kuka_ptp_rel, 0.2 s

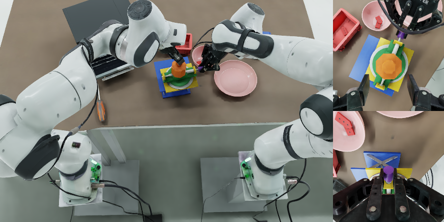R joints 20 -19 4 -147 36 130 80, 363 -141 135, -7 44 -90, -98 -20 -2, 20. L joints -13 -26 -38 -131 -25 131 21, 332 -23 265, 21 -31 -93, -83 -56 0, 58. Camera -317 18 1165, 42 0 -91, -2 -100 -1

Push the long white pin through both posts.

R: PTP_REL {A1 0.07, A2 0.13, A3 0.12, A4 0.17, A5 -0.07, A6 -0.06, A7 0.21}
R: GRIP(0.0)
L: GRIP(57.6)
